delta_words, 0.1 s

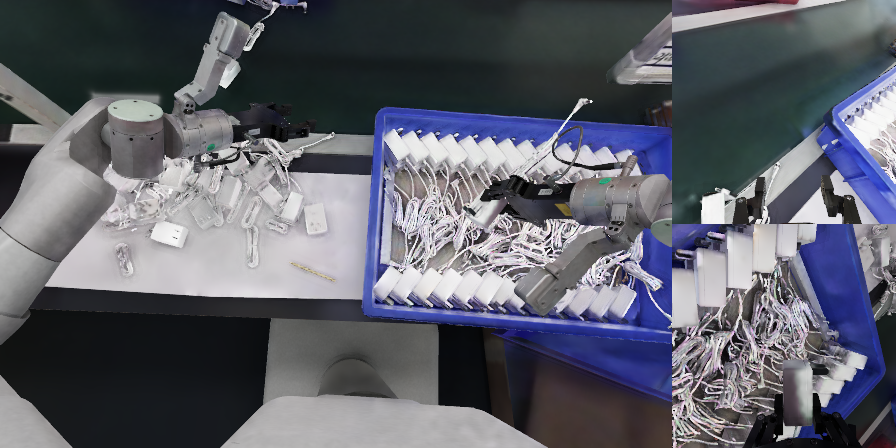R 235 615 180, -44 86 25, -73 -51 47, 25. L -71 637 328, 69 59 42, 69 -35 -64, 53. Camera 767, -1 97 23, 100 1 0

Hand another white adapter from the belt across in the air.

R right 22 down 9 near 27 tipnear 6 cw 3 tipright 2 close 25 L left 52 down 18 away 32 tipaway 2 ccw 3 tipleft 6 open 1
